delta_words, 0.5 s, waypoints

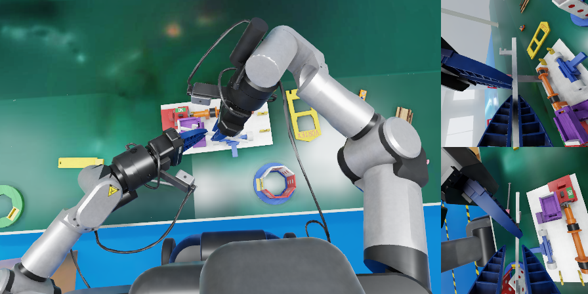R -10 831 161, -41 84 -34, 13 42 90, 24. L -48 843 166, 79 36 50, -16 90 -41, 7. Camera 1071, 0 99 15, 100 0 0

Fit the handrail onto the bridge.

R right 21 up 37 away 19 tipaway 1 cw 1 open 1 L right 0 tipaway 0 close 7
